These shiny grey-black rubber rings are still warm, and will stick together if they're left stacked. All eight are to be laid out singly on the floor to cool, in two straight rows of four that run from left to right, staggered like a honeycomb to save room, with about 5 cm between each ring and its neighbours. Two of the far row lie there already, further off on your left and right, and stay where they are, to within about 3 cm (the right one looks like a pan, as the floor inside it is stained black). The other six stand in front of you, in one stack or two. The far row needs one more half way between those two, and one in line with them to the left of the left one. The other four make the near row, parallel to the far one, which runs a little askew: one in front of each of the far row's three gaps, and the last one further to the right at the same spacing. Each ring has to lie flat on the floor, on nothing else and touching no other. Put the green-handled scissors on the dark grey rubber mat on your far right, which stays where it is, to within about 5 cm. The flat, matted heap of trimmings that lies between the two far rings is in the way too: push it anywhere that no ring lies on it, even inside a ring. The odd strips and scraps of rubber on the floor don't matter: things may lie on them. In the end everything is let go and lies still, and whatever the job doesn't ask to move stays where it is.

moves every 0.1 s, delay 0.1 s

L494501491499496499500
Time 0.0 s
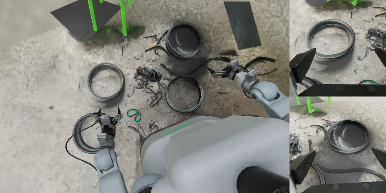C586 R598719319449557564578500562101e673632198 L450722254492558581599498511101e492639119

L488502482498493499500
L479504467496487498492
L472505457495482497492
L468505450494479496487
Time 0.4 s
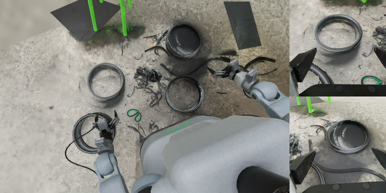C586 R598719319449557564578500562101e673632198 L444723245482561577597496525098e497636117

L467504448494479496492
L466504448494479497489
L466505447494479497492
L466504448494479497489
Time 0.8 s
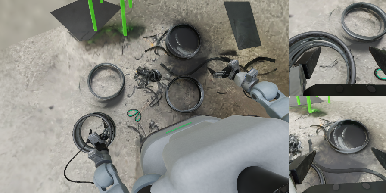C586 R598719319449557564578500562101e673632198 L431725224464569563584494554084e509633115

L466504448494479497492e508494498
L466504448494479497489e500493497
L466506446493479496492
L467505449494480497489
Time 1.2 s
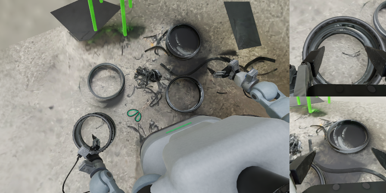C586 R598719319449557564578500562101e673632198 L417728203452576544563496577072e513632114

L468503453495480497493e493501500
L475503463496485498493e484494495
L482502473496491499500
L493503485498495499500
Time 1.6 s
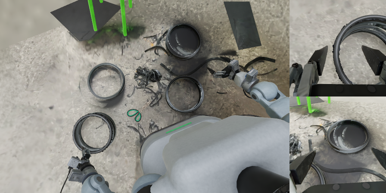C586 R598719319449557564578500562101e673632198 L406729186446580526543500590062e511632114

L496500496e495496498
Le495495497
hold
L502502498
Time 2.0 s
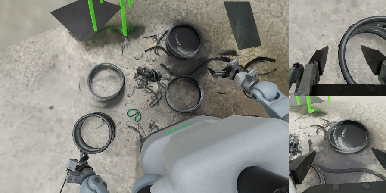C586 R598719319449557564578500562101e673632198 L404729184446581524540500592061e509632114

L501501499
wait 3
L500516499500500500494
L499532498501500500494
L500543499501500499484e483511505
L500545499500500499487e482513507
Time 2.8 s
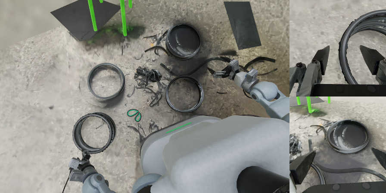C586 R598719319449557564578500562101e673632198 L404737183446580524540500592054e508634115

L501536499499500499481
L501528500500500499487
L498513502500500500460
L499505501500500500465
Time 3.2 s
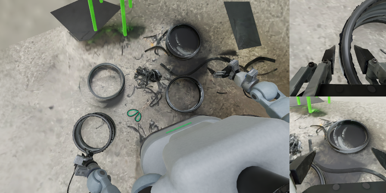C586 R598719319449557564578500562101e673632198 L404750183446581524540500592029e504638117

L499500502500500501478
L498499500500500501489
L498499500500500500489
L498499501500500500489
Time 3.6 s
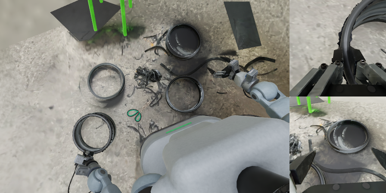C586 R598719319449557564578500562101e673632198 L404751183446581524540500592011e503639118

hold
hold
L499485500
L499472500
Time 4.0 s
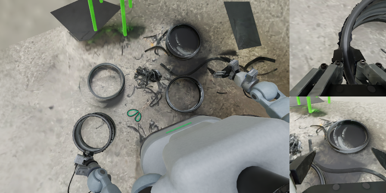C586 R598719319449557564578500562101e673632198 L404750183447581523540500592011e504638117

L498463502
L499462505
L499476505
L500490504e498492496
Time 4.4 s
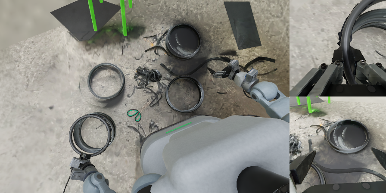C586 R598719319449557564578500562101e673632198 L404738183446581523540500592011e505633115

L501498502e497495498
L501498502
L501498503
L501498504
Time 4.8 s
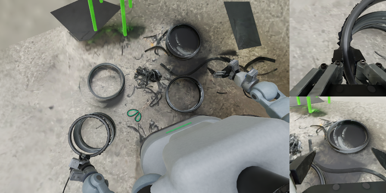C586 R598719319449557564578500562101e673632198 L404737182446581523540500592011e505632114

L500499503
hold
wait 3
R492503495500497499500 L491495509
R484506489500493499500 L481491518
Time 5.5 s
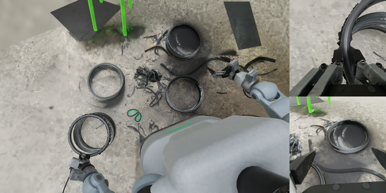C586 R598719318449557564578500563101e673632199 L404737183447581523540500592011e503633115

R468510479500487498493 L464492534501499501490
R459514472499482496493 L454497542501498501490
R450516466499479496490 L450501547500498501490e442522525
R447516465499478496493 L451503546e437515527
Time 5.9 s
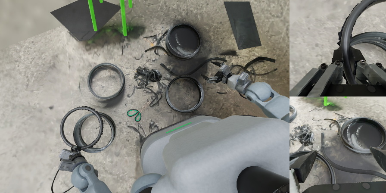C586 R585724309440560553564497577095e675633205 L390735197446581523538499592011e491641121

R445518463499477496490 L451504545500499501490
R445517464499477496493 L452507544500498500490
R446518464499478495490 L452508544500497500490e448511541
R446517464499478495493 L451507545e446504544
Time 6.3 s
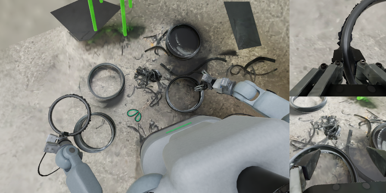C586 R563732294431565530535494593084e675639217 L371737216446581522536499593011e470648135

R446517464499477496490 L455519538
R446517465499477496493 L460532533499498500490
R446518465499478496490 L470548524
R446517465499478496493 L474555520e485518554
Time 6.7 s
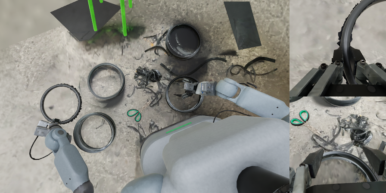C586 R542739279430571506503494600073e667652230 L354746232445581521535500594011e454653154

R446518464499478496490 L487562508
R446517465500478496493 L494562499
R447518464500477495490 L499548494
R448518465499477495493 L502535493
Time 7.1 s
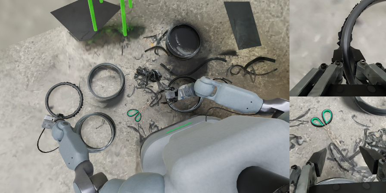C586 R521746264436575484471495595062e650665243 L350769236445581521535499594011e451659172

R451518468499479495491 L499515496500498501539
R455519471500480495494 L500506496499499500539
R468515478500485496494 L500502497499500500532
R478510486500490498500 L500502498499500500513
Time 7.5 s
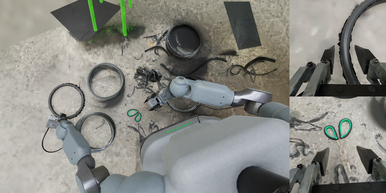C586 R501752250448578466444499583053e628674255 L350775235444580521534499594042e452661177

R492508494500495498500 L501502498
R497503498 L502502498
R501502500 L502502499
L501502500
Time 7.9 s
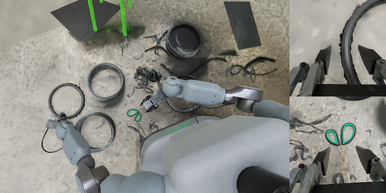C586 R497754248452579463439500579050e621676258 L349775235444580520534500594050e452661177

L501502499
hold
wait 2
R500515500500497500500
R500530501500494500500
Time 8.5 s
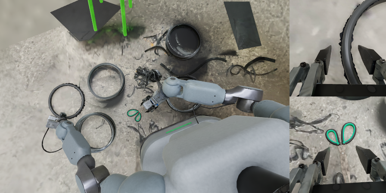C586 R497755247452579462438500578050e620676258 L350775235444580520534500594050e452661177

R502546502500492499494
R502553503500492499494
R503544503500496499489
R504531503500499499492
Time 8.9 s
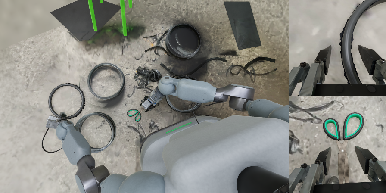C586 R496771247456579457430499571045e612677260 L350775235444581520534500594050e452661177

R503515502500500499460e494498507
R500505501500500500460e498498507
R500501502501500500472
R501501501500500500480
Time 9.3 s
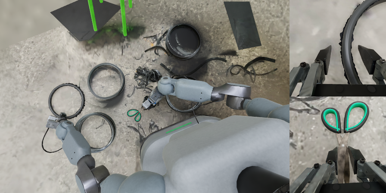C586 R497777247457579456429500571021e609676262 L350775235444581520534500594050e452661177

R501501501500500500480
R501501501500500500480
hold
hold
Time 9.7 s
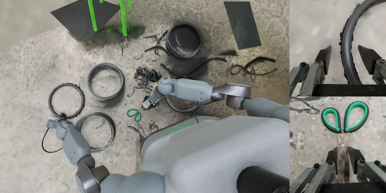C586 R497777247457579456429500570021e609676262 L350775235444581520534500594050e452661177

R501491501
R500481501
R498467499
R494458497
R493461497
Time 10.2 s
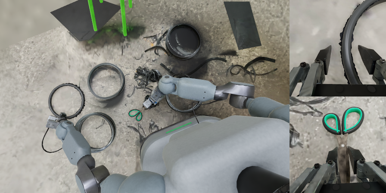C586 R499770248458580457429501571020e612675263 L350775235444581520534500594050e452661177

R494467497
R495480498e505496507
R495490499e502497506
R497496499
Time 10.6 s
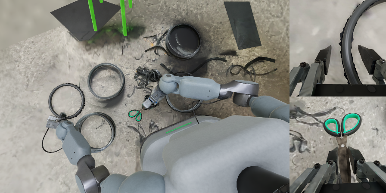C586 R498760248457579457429501571020e616674265 L350775235444581520534500594050e452661177

R497496498
R497496498
R497496498
R498497499
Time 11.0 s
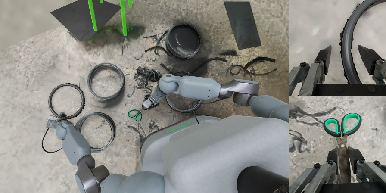C586 R498760248457579457429500571020e616674266 L350775235444581520534500594050e452661177

R498498499
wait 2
R511496509500505500490 L500484500
R523492518500510500490 L500468500
R541490530500515500490 L517466512500505500500
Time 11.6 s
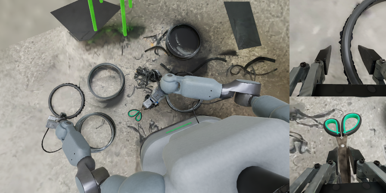C586 R500758250455579458432500574020e620673265 L350772234445581519533500594050e452661174

R548485535500519500490 L538475525500510500500
R554484539501521500490 L557489533499514498500
R553482538501520501490 L561493534499515499500
R553487537500520500490 L563495535499516499500
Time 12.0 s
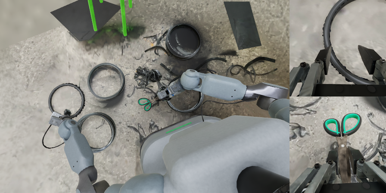C586 R520753265445579472455500589020e643667259 L365764243448582525546501589050e454658163

R554492539500521500490 L564497534498516498500
R555496539500521500490 L563496533498516498500
R557499540501521499490 L563496534498516499500
R557500541501521499490 L564498532498515499500
